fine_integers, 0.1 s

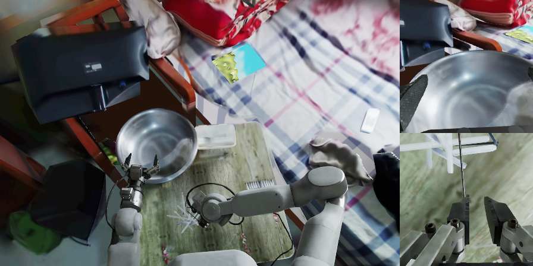R 283 -30 76, 3 1 -100, 70 -72 1, 19. L 540 215 228, 95 -13 -28, -13 -99 3, 100. Camera 75 16 1336, 44 -3 -90, -6 -100 0
28295,-2950,7631,-29109,-11805,-514,1936,53994,21455,22766,24391,-1277,18172,10040

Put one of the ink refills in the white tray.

27767,-2674,7171,-29065,-11884,-299,1925,53994,21455,22765,24391,-1277,18172,10040
